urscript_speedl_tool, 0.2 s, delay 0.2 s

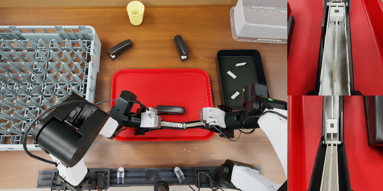R 216 697 117, -60 80 3, 8 2 100, 26. L 60 769 128, 88 47 -7, -7 -1 -100, 29. Camera 785, 0 95 31, 100 0 0

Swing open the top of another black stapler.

speedl(in_tool([-0.039, 0.000, 0.025, 0.00, 0.00, 0.00]), a=5) # right
rq_move(193) # right
speedl(in_tool([-0.001, 0.001, -0.001, 0.00, 0.00, 0.00]), a=5) # left
rq_move(255) # left
